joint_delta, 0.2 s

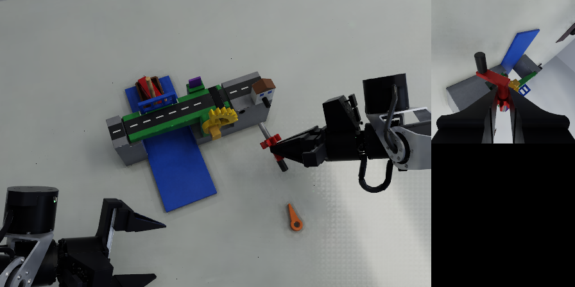R joints -1 95 39 -2 -52 -5, 322 -160 93, 34 78 -53, -46 63 63, 14. L joints -18 84 32 -16 50 100, 197 82 90, -2 -80 -60, 78 -39 49, 82. Camera 109 2 636, 41 -9 -91, -22 -98 0

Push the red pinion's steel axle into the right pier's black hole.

R519546461644473638486 L500500500500500500501
